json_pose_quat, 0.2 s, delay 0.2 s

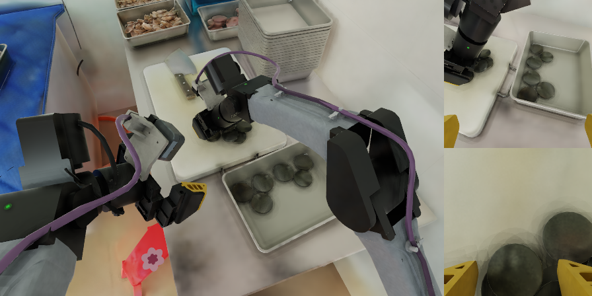R 494 130 50, 42 39 -82, 64 -77 -4, 57. L 254 158 218, 57 -67 -48, -75 -66 2, 93. Camera 27 81 593, 58 3 -81, 3 -100 -1
{"right": {"position": [0.494, 0.130, 0.050], "rotation": [0.120, -0.898, -0.320, -0.275], "gripper": 0.057}, "left": {"position": [0.254, 0.158, 0.218], "rotation": [0.219, 0.787, -0.348, 0.460], "gripper": 0.093}}

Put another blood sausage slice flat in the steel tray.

{"right": {"position": [0.491, 0.132, 0.044], "rotation": [0.115, -0.899, -0.322, -0.273]}, "left": {"rotation": [0.220, 0.787, -0.348, 0.460]}}
